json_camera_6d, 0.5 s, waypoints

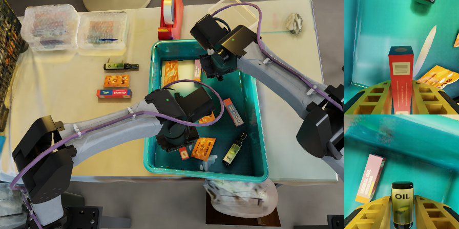R 129 -140 888, 1 0 100, 96 -29 -1, 24. L 21 76 828, 14 35 93, 94 -34 -1, 19. Camera 846, -12 -35 -93
{"right": {"position": [0.129, -0.140, 0.888], "rotation": [-0.288, -0.958, 0.007, 0.958, -0.288, -0.007], "gripper": 0.024}, "left": {"position": [0.021, 0.076, 0.828], "rotation": [-0.312, -0.874, 0.372, 0.940, -0.341, -0.013], "gripper": 0.019}}

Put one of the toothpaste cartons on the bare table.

{"right": {"position": [0.137, -0.153, 0.820], "rotation": [-0.344, -0.939, -0.014, 0.939, -0.344, 0.018], "gripper": 0.021}, "left": {"position": [-0.002, 0.051, 0.758], "rotation": [-0.306, -0.880, 0.364, 0.946, -0.325, 0.009], "gripper": 0.016}}
